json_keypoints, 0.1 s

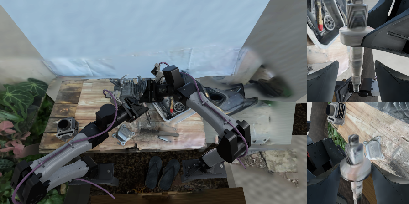R 284 10 253, 26 83 -50, 38 -56 -73, 48. L 235 16 239, 65 -72 -24, -14 -42 90, 59. Camera -122 -17 925, 50 -2 -86, -4 -100 0
{"right": {"points": [253.2, -88.8, 312.8, 270.8, 29.5, 277.6, 296.8, -8.7, 227.7]}, "left": {"points": [156.4, 102.2, 266.9, 229.3, -0.7, 274.0, 240.2, 32.3, 203.3]}}

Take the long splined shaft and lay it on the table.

{"right": {"points": [253.2, -88.8, 312.8, 273.7, 25.3, 272.0, 293.9, -4.5, 233.3]}, "left": {"points": [159.8, 96.8, 264.5, 233.3, -5.5, 271.6, 243.9, 26.9, 201.5]}}
